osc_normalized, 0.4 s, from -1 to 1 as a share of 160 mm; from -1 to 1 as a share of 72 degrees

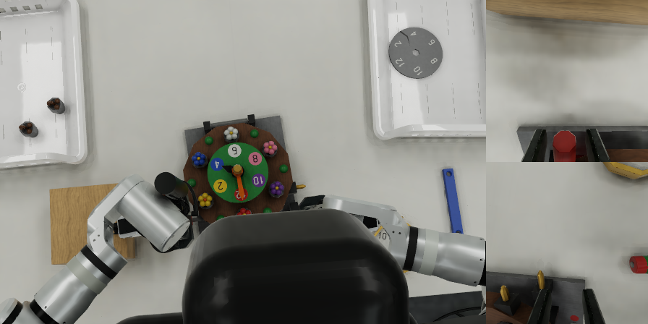R 209 -134 67, 14 2 -99, -99 -9 -14, 30. L 236 126 53, 1 -10 -100, 100 10 0, 37. Camera 134 10 1181, 18 -1 -98, -7 -100 0

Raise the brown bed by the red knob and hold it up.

[0.000, 0.000, 0.000, 0.000, 0.000, 0.000, 0.29, 0.000, 0.000, -0.003, 0.001, 0.004, -0.004, 1.00]
